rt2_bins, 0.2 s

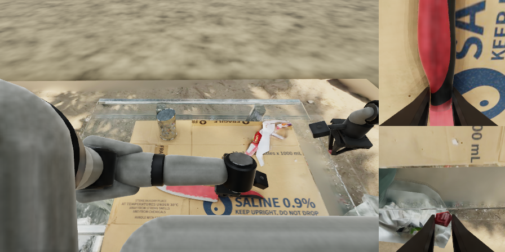R 426 -396 100, 1 -1 -100, 100 -9 1, 18. L 327 -45 15, -2 0 -100, -99 10 2, 23. Base. Camera 63 58 586, 69 1 -72, 1 -100 -1

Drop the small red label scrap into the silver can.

0 128 128 129 128 129 128 255 131 128 128 127 127 129 255 128 128 128
